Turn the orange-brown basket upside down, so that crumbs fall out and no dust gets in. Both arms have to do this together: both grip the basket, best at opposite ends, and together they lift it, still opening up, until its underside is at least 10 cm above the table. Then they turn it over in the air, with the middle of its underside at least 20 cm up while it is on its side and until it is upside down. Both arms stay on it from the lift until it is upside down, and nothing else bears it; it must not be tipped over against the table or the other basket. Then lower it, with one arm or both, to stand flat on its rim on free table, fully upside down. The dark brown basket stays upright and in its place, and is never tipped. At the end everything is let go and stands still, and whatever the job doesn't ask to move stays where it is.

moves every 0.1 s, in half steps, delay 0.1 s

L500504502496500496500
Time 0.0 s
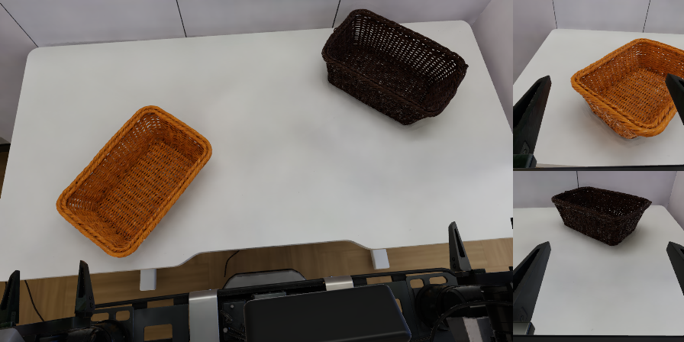C569 R592633280493497600600502507098 L423634263485503599599496515098

L499506506493500493500
L499514512482498484494
L496518516476496477494
L496522520471492475492
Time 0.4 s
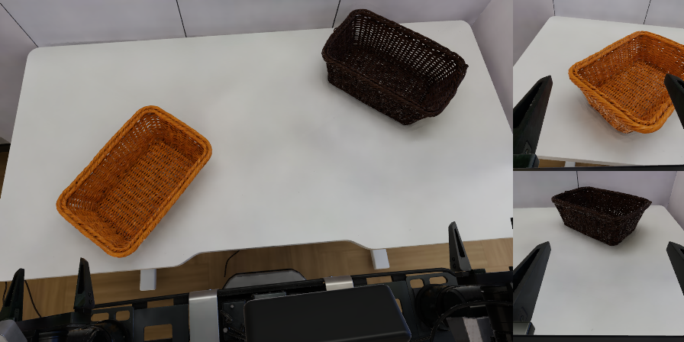C569 R592633280493497600600502507098 L423636264484511598598490517095

L498524522471492473495
L492526521469488470493
L496524520471492473495
L498524520471492473492
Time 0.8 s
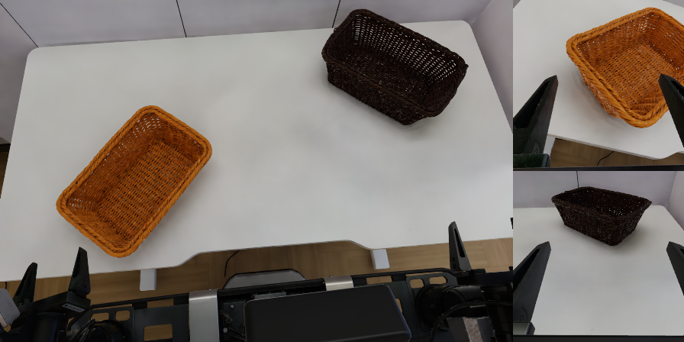C569 R592633280493497600600502507098 L422641268482533593593475527086

L498524520471490471495
L498524520471490471493
L498522520471490473495
L494522519471486473493
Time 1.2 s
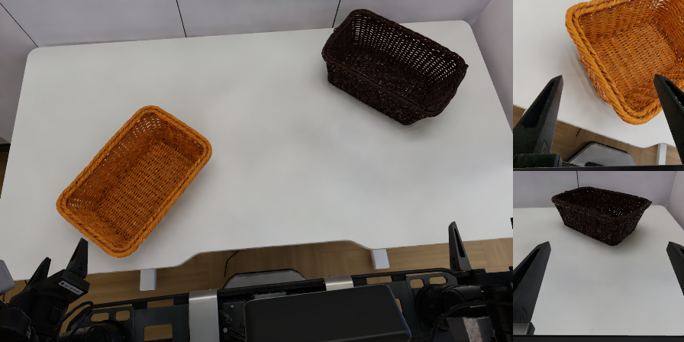C569 R592633280493497600600502507098 L421646272485553583585464539077

L496522520473486473495
L498524520473486473493
L498522520473486473495
L500514514482492482500
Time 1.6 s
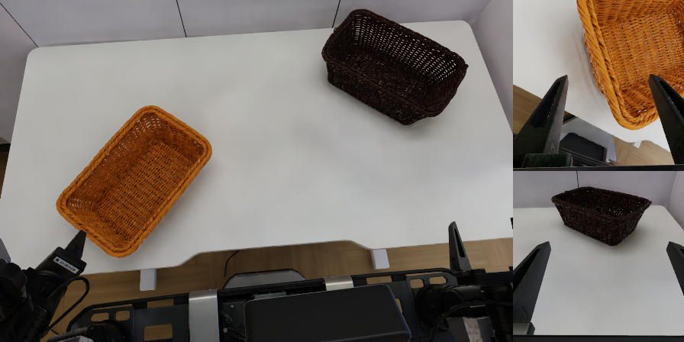C569 R592633280493497600600502507098 L420651275489570570573458554068

L498510514485490486495
L499512512486490484495
L498514514484492484500
L499508508489494489500
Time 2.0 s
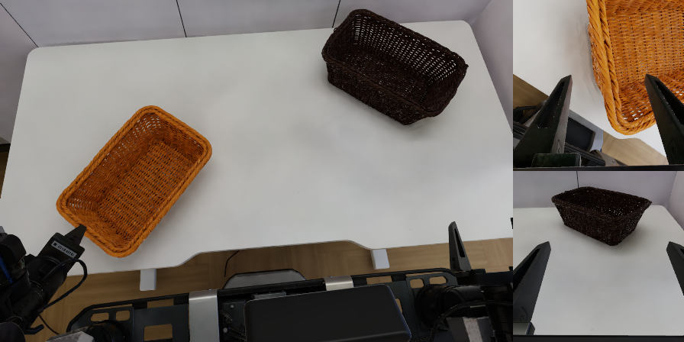C569 R592633280493497600600502507098 L420653277492579561564457564063

L501506508491494491500
L501508510489492489500
L501510512485492486500
L501510512485492486500
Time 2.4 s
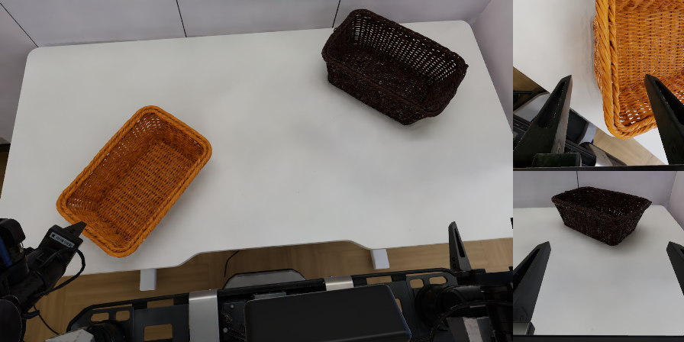C569 R592633280493497600600502507098 L420655278495584554557458571062

L499504508493494493500
L500500504
hold
hold
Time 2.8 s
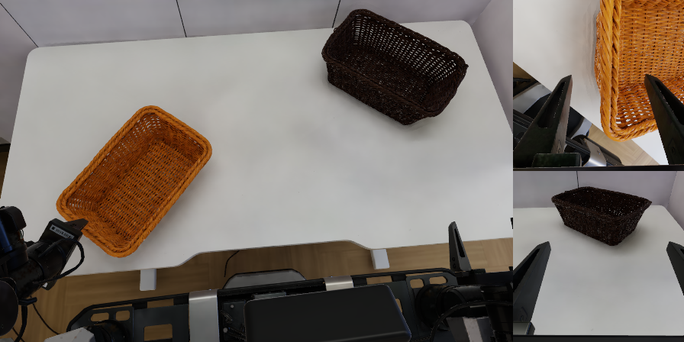C569 R592633280493497600600502507098 L420656279497587550552459575062

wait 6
L503512508
L506526515
L508544521498504500490
L510560517496504500490
R493494505500496504500 L508550515496502500490
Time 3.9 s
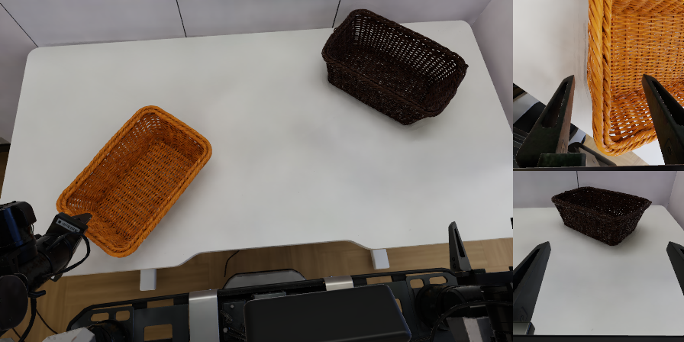C569 R592633280493497600600502507098 L420660284497585552553457573056

R487488509499492506500 L507538507494500499495
R472476521495482512500 L504520502498500500460
R460466532492476517500 L502510498498502500460
R453466541488472519494 L500506496498500500465
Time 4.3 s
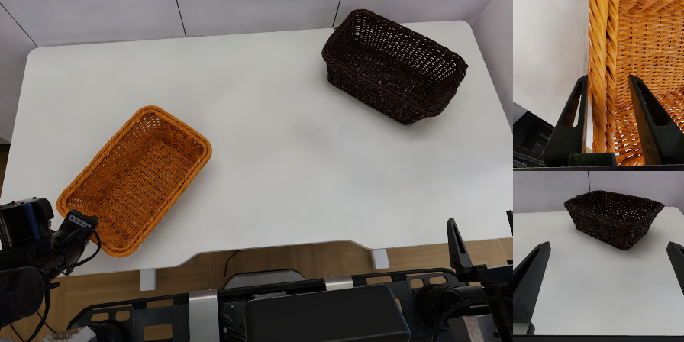C569 R588629282485497599599508515098 L421666285498586551552458574026

R453470545488474519494 L500502500500500500484
R448472549488472519494 L500502500500500500486
R450476551486474519500 L500502500500500500485
R446482553484474518500 L501496506500504500485
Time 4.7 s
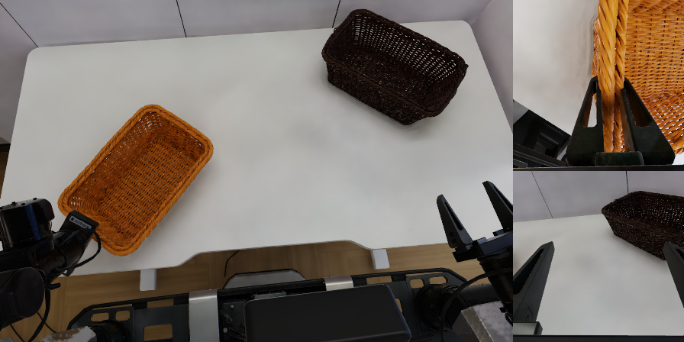C569 R579622291467500594592523532092 L421666285498586551552458574015

R448484555484476518500 L503492512500508500490
R444486554484474516494 L505494525498518500490
R448488555484476516494 L508496539500526500490
R448494557484478516495 L508498557500532500490
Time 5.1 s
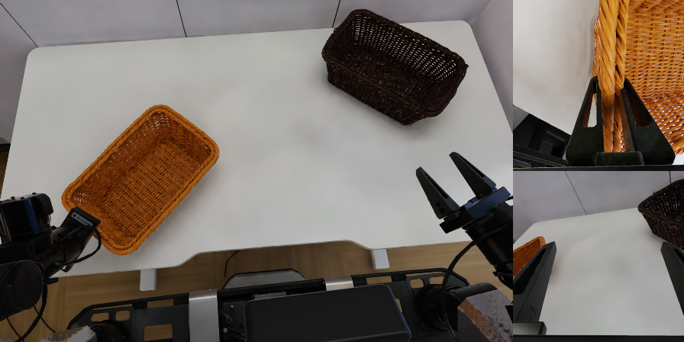C569 R568618301451503587581538544087 L422666287502587550559459570015

R446498556484478514500 L511498568500536498490
R444506556480478514500 L512498576500538498490
R444506554480478514500 L514498576502538498490
R444510554482478514495 L513496568502534498490
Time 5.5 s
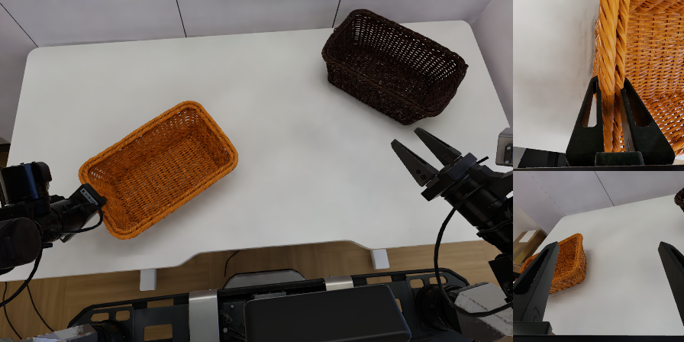C569 R558618311438506578569552550084 L425666299515587547575459552015

R442514554482478514495 L514496560500530498490
R442520552481480512494 L509502543500520498490
R442522550481480512500 L507506529502512498490
R441524546483478512500 L505504513502506498540
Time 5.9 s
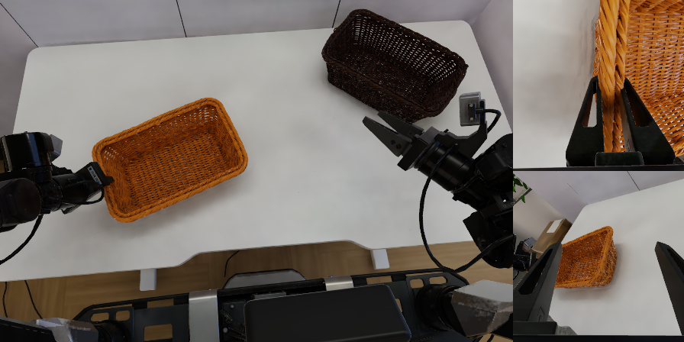C569 R547620321427509568556565552078 L426666309523587544583459539015

R441530546481480512500 L503502506500502500540
R441536542479480512495 L502500502500500496535
R441536540481480510495 L500496500503498490515
R442540538481480510495 L496490498506492479500
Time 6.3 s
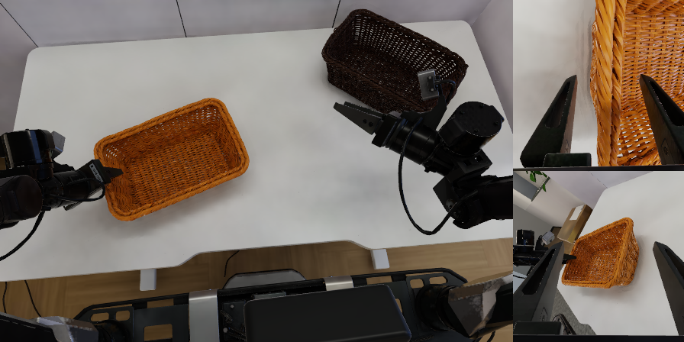C569 R537625329418510556542576549074 L427666311526586545583457536056

R442542534479480510500 L490486495511488469500
R442548530479478508500 L489488491512488465500
R443548528479478508500 L487490491512486465500
R443550526479480508495 L489492493514488465500
